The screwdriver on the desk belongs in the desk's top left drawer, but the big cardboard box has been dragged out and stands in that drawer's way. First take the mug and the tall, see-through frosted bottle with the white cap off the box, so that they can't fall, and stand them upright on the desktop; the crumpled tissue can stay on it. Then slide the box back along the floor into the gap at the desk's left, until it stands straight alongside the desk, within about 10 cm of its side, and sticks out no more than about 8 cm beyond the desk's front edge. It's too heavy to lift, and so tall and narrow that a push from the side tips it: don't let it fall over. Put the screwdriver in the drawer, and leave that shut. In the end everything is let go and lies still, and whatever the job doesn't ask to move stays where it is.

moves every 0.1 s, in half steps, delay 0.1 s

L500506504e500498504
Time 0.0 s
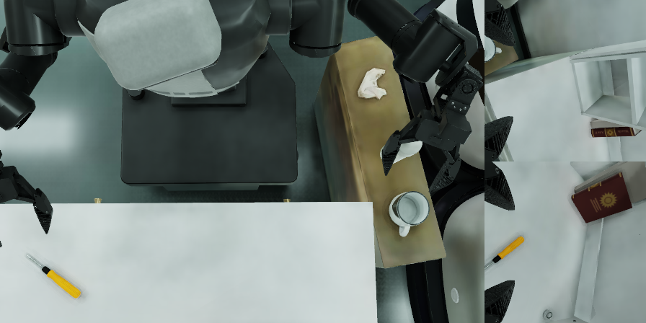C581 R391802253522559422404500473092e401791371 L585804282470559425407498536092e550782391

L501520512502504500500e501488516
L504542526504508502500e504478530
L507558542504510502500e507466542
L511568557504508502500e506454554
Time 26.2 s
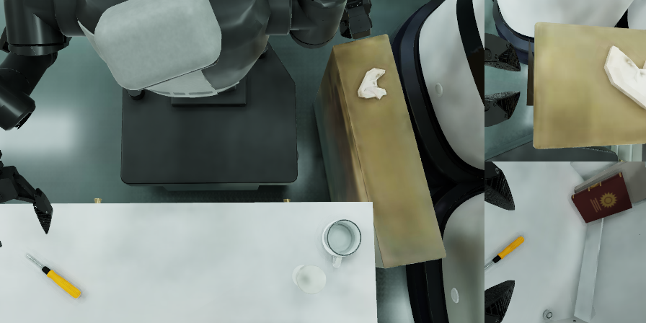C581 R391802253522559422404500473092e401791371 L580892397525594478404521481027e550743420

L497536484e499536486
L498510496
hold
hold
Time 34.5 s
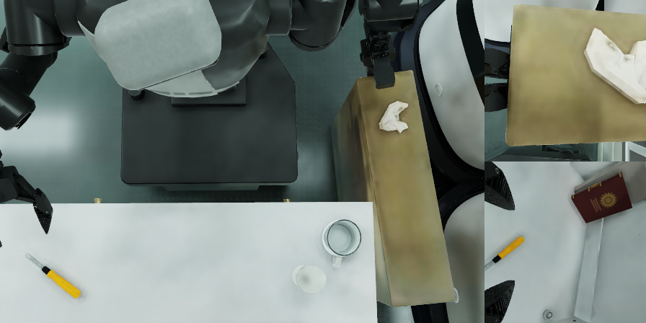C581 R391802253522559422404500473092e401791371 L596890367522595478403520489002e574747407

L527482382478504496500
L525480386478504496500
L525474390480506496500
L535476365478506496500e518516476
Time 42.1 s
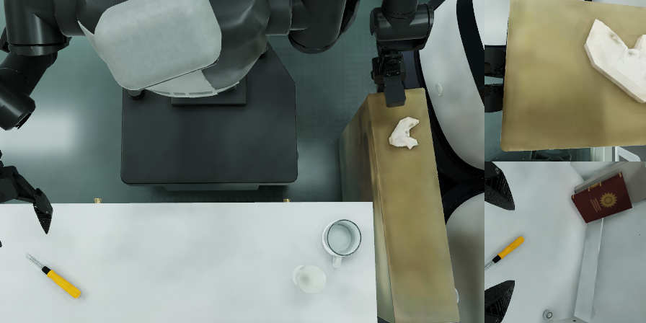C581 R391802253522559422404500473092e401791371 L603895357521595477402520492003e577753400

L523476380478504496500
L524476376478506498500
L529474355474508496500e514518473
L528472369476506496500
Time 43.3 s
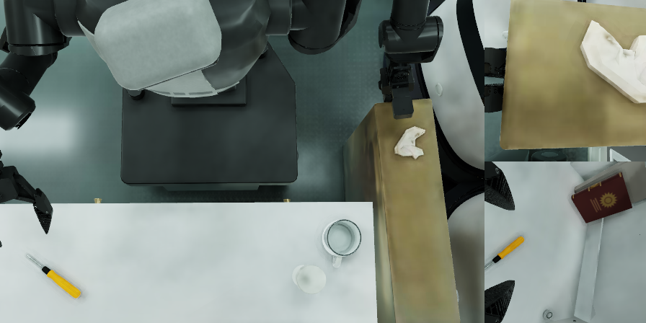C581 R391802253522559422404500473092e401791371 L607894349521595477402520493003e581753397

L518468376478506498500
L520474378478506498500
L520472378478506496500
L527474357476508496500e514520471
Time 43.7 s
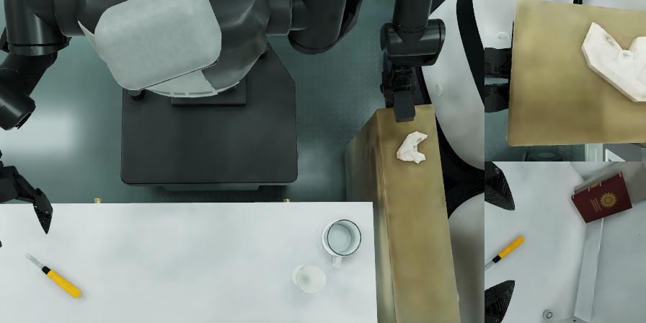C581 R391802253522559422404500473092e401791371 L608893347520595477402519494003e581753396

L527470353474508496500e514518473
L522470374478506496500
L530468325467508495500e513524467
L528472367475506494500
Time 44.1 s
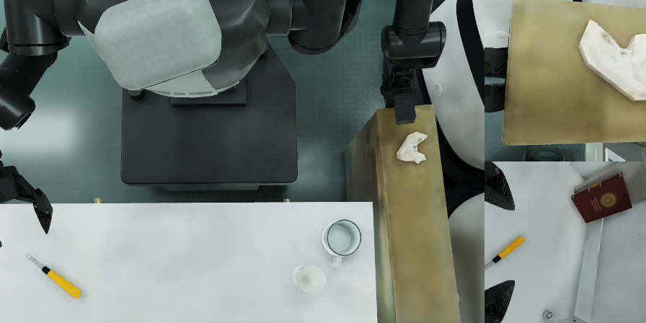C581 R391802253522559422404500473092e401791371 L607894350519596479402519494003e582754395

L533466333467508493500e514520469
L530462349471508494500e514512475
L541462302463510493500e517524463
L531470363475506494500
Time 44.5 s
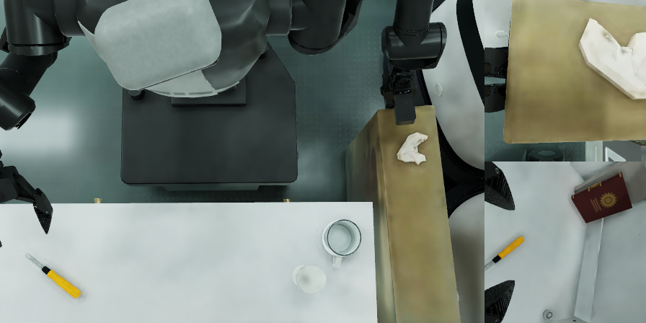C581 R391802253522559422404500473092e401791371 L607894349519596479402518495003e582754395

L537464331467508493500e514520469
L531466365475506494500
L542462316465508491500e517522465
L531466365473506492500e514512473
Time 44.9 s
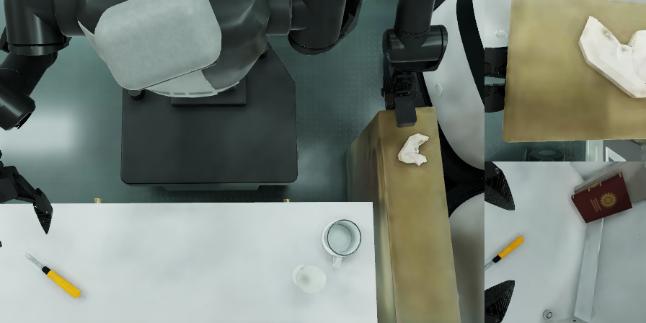C581 R391802253522559422404500473092e401791371 L606895354518597483402517495003e582754395

L551460285459510489500e519526458
L500500500500500500500
L500500500500500500500
L502500504
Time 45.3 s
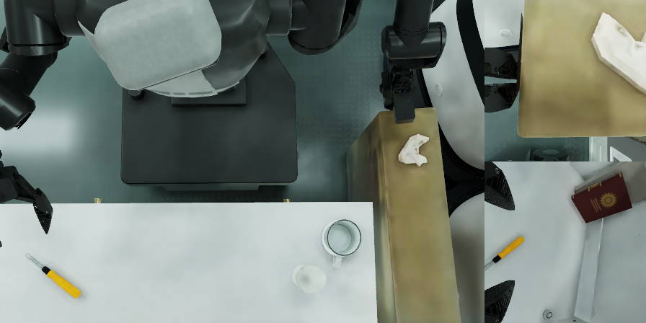C581 R391802253522559422404500473092e401791371 L607894346519596478402518495003e582754395

L497502518
hold
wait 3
L508508495496502498500
L515516489492502497500
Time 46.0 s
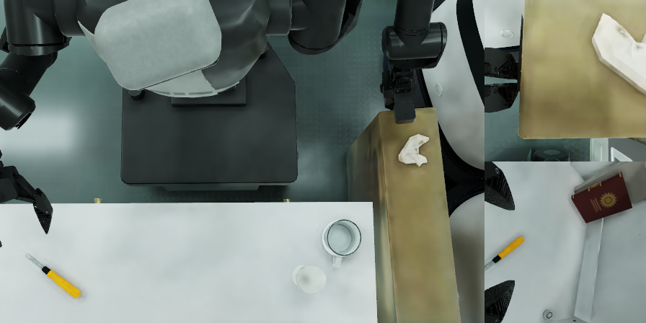C581 R391802253522559422404500473092e401791371 L607895348519596479402518495003e582754395

L519520488492502495500
L511514493496502496500
L505504488496500498500
L500496480
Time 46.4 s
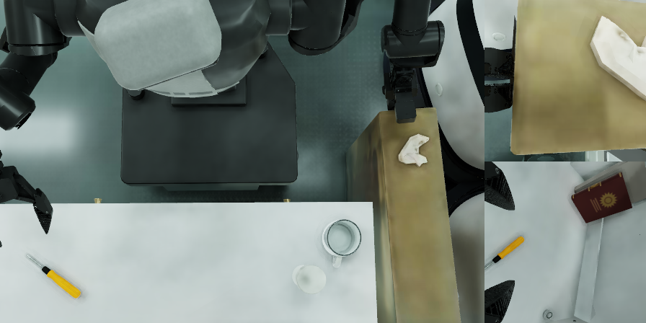C581 R391802253522559422404500473092e401791371 L610897347521594475402520495003e581757394

L502494476496502498500
L502494476
L504494476496502498500
L504492470494502500500
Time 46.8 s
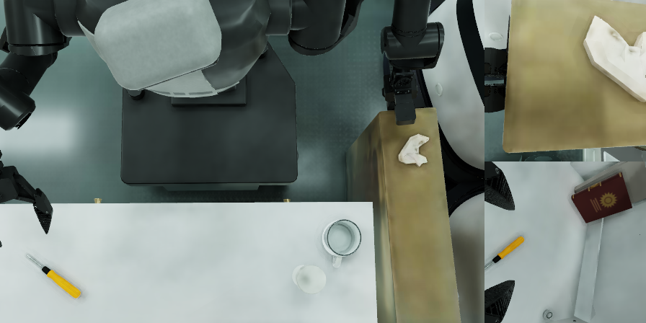C581 R391802253522559422404500473092e401791371 L610897345521594474402520495003e581757394

L503490466494502500500
L503490464492500499500
L503488460492500499500
L505488457490502499500
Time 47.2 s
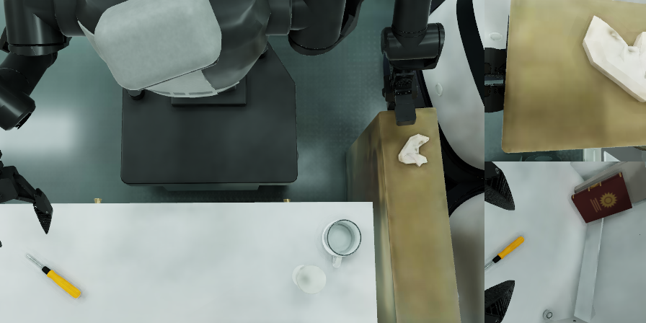C581 R391802253522559422404500473092e401791371 L610897345521594474402520495003e581757394

L504488454490502499500
L504486452490502499500
L504486450490502499500
L504486448490502499500
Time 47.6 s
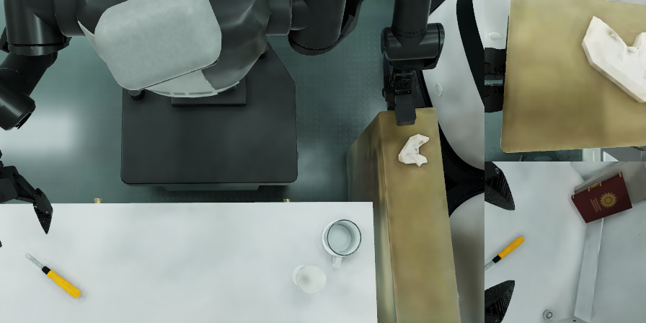C581 R391802253522559422404500473092e401791371 L610896345521594474402520495003e581757394

L504484446490502499500
L504484444488504499500
L505484439488504499500
L505482437486504499500
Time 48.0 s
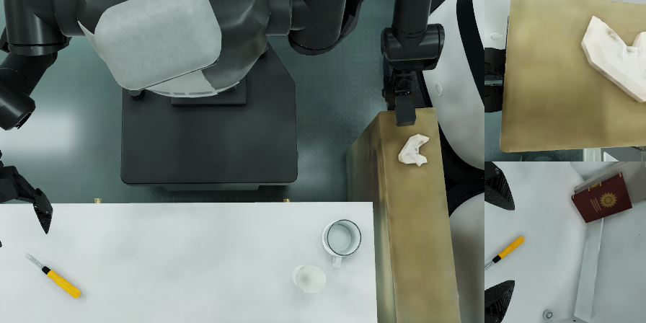C581 R391802253522559422404500473092e401791371 L610896345521594475402520495003e581757394

L505482435486502499500
L505482433486502499500
L505480431486504499500
L505480431486504499500
L505480431486504499500
L505480431486502499500
L505480431486502499500
L505480431486504499500
L505480431486504499500
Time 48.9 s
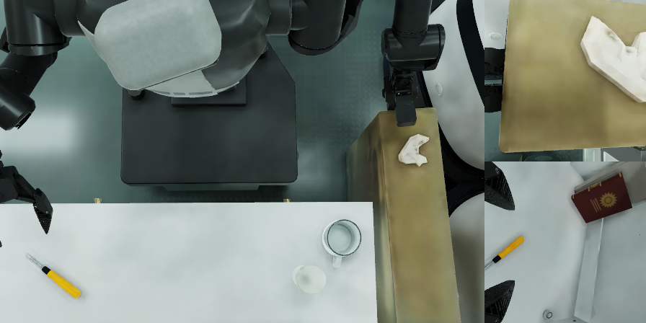C581 R391802253522559422404500473092e401791371 L610896345521595475402520495003e581757394

L505482431486504499500
L505482431486504497500
L505480431486504497500
L506478425484504499500
L507476417482504499500
L507480415482504499500
L509478409482504497500
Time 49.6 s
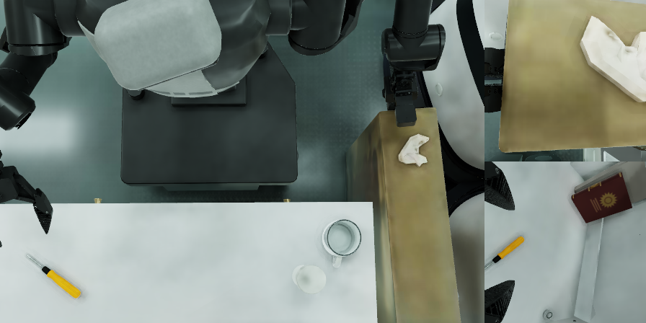C581 R391802253522559422404500473092e401791371 L610896345520595475402520495003e581757394

L510472403480504498500
L508468403480504498500
L510464397480504498500
L513466389480506498500
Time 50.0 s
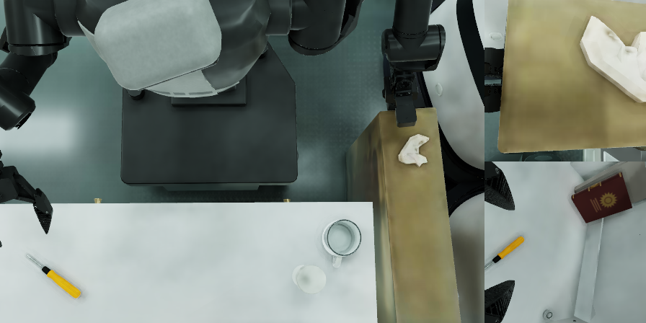C581 R391802253522559422404500473092e401791371 L609896344520595475402519495003e581757394

L517470390480506496500
L521472384478504496500
L521468380478504496500
L523464364476506496500e512510477
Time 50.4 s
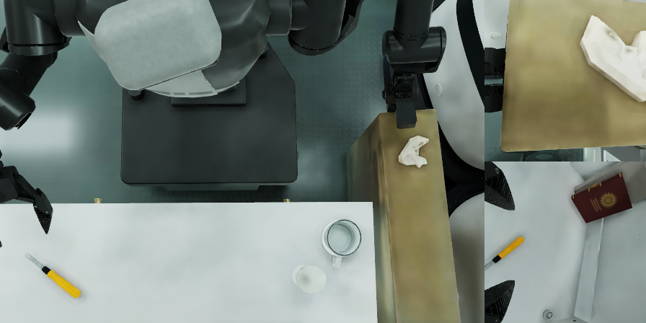C581 R391802253522559422404500473092e401791371 L609896344520595476402519495003e582757393

L522462370476506496500
L520454368476506496500
L518456376476504496500
L518462376478506496500
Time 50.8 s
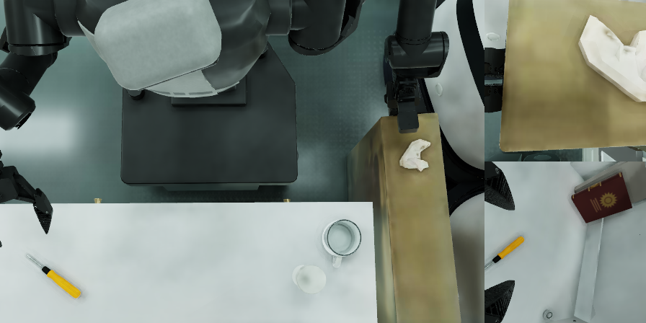C581 R391802253522559422404500473092e401791371 L610895340520595476402519496003e583757391

L520468378478506496500
L519470382478506498500
L517468382478504498500
L519466364476506498500e512514473
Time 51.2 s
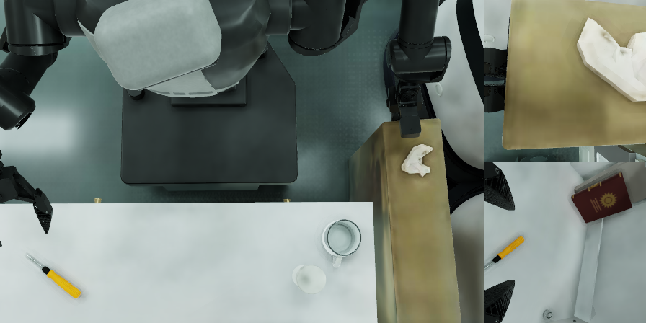C581 R391802253522559422404500473092e401791371 L612895338520595476402519496003e583757390

L518466376478506498500
L516458374476506496500e512504479
L519460364476506496500e514508473
L519460364476506496500e512510475
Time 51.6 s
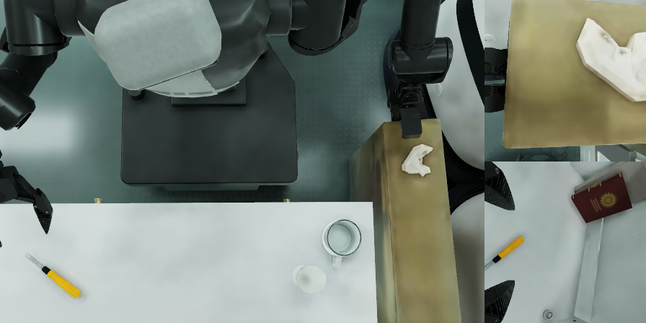C581 R391802253522559422404500473092e401791371 L610896347518597482402518496003e584757390

L532450275461508493500e518524454
L526460345473506494500
L527456329467506493500e512516471
L524460370473506494500
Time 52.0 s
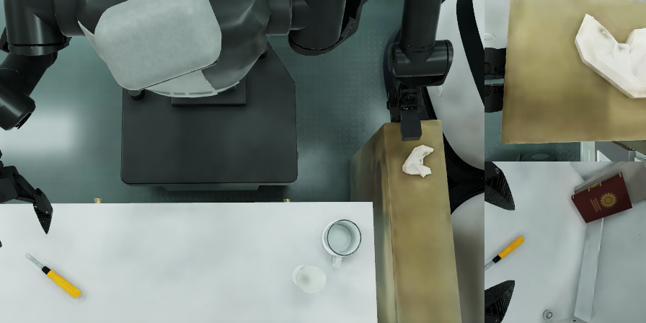C581 R391802253522559422404500473092e401791371 L610896341518596480402518497003e584758389

L532454321465506493500e512516469
L525462364475506494500
L535456315465506493500e513520463
L531462359475506494500e512514469
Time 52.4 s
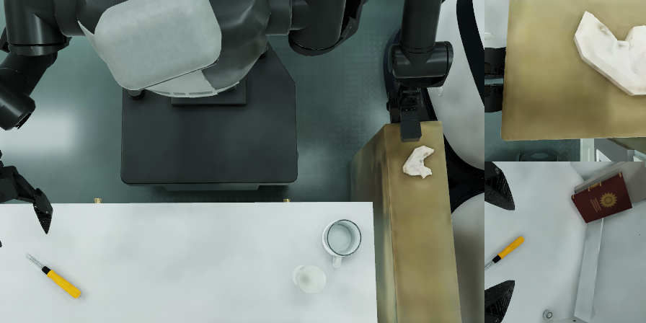C581 R391802253522559422404500473092e401791371 L609896344517597482401517497003e584758389

L545452282461508491500e516526453
L534460347471506492500
L531456337467504493500e510514473
L528460369473504494500
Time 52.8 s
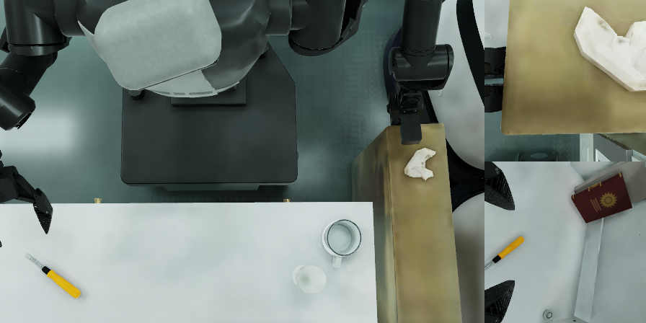C581 R391802253522559422404500473092e401791371 L610896338517596480401517498003e584759388

L536450325465506491500e514512469
L531458365475504492500
L500500500500500500500
L500500500500500500500
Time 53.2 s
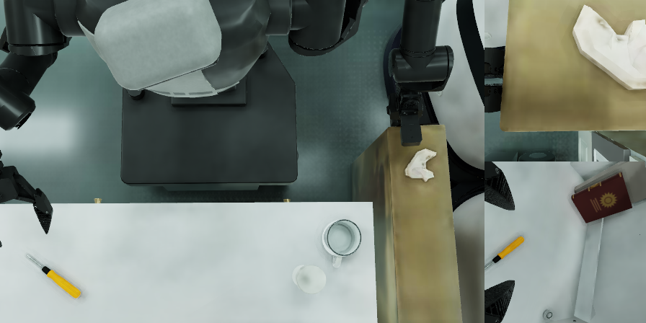C581 R391802253522559422404500473092e401791371 L610897340517597481401517497003e584759388

L508488449488502497500
L509488459490502497500
L504496496
L504498496
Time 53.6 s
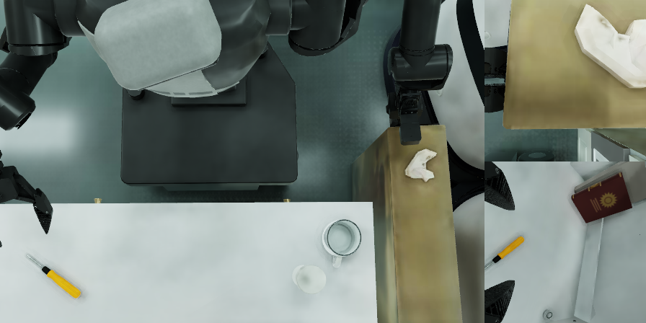C581 R391802253522559422404500473092e401791371 L610895334518595476402517497003e584759388

L504498496
L504498496
L503498488496502496500
L505500482489504491500
L504496472489504493500
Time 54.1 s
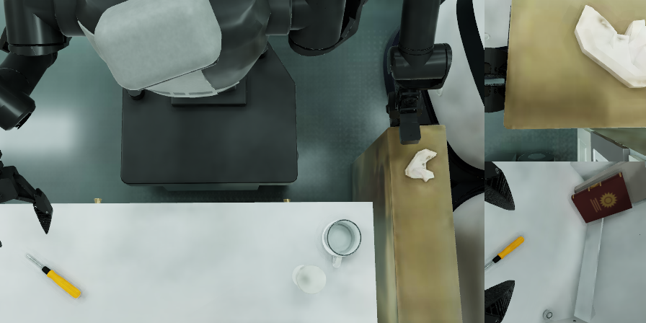C581 R391802253522559422404500473092e401791371 L611896334520594474402520498003e583759389

L501488462490502499500
L500484450490502501500
L502486448490502499500
L501486438488502499500
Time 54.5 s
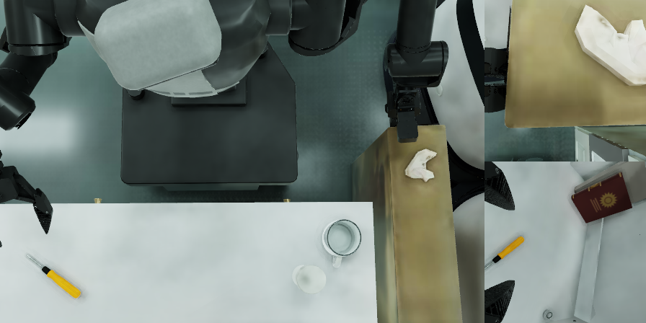C581 R391802253522559422404500473092e401791371 L611896333520594473402521498003e583760390

L502480428486502499500
L500474424484504499500
L500468422484504499500
L501470416484504499500
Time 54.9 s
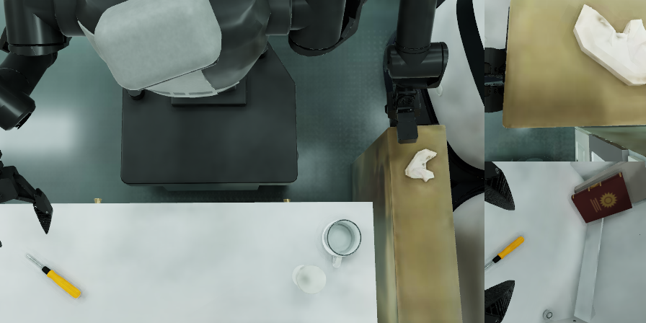C581 R391802253522559422404500473092e401791371 L611896333521594473402521498003e583760389

L503472409482504499500
L504472403480504500500
L504468401480504500500
L504460397478504500500
L504456395478504500500
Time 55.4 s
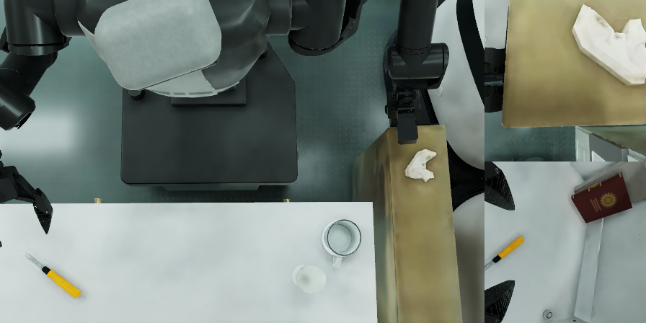C581 R391802253522559422404500473092e401791371 L610895333520594474402520498003e583759389

L505456391478504498500
L513456391480504496500
L517462388480504496500
L517464384480504496500
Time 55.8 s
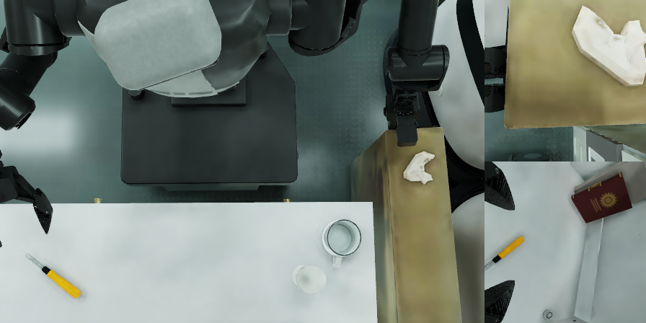C581 R391802253522559422404500473092e401791371 L609894331519595474402519498003e584759389

L517462382478504496500
L515462380478504496500
L513466385480504496500
L513468387480504498500e508512475
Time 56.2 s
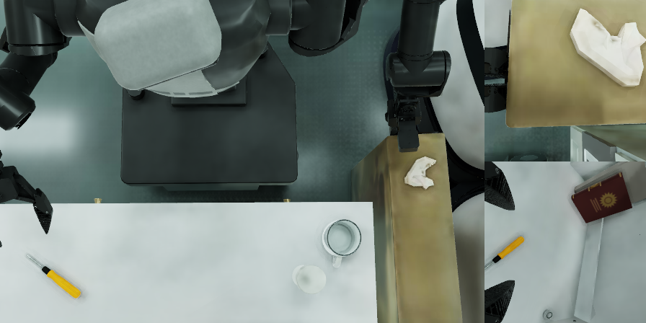C581 R391802253522559422404500473092e401791371 L610894328520594474402520498003e584760387

L513464383480504498500
L515458364474506498500e510510475
L515454362472506496500e510508477
L517454362474506496500e510508475
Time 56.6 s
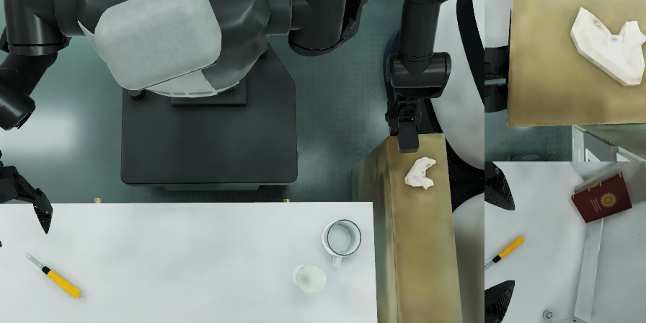C581 R391802253522559422404500473092e401791371 L610894328519595474402520498003e584760387

L514458378478504498500
L500500500500500500500
L500500500500500500500
L501498490
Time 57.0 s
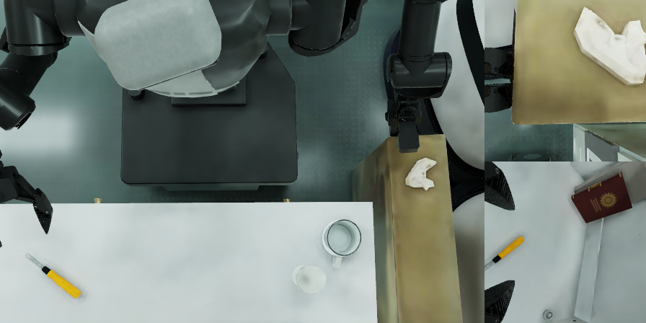C581 R391802253522559422404500473092e401791371 L610894328519595474402519498003e584760387

L502500494
L500500500
hold
hold
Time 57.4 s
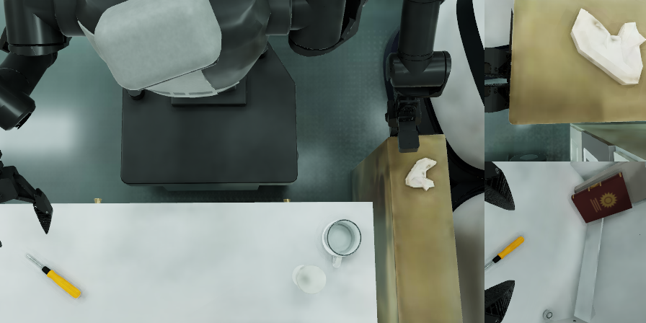C581 R391802253522559422404500473092e401791371 L610894327519594473402519498003e584760387

L510506501
L520516504
L527520506502498498500
L525524506
L514520503
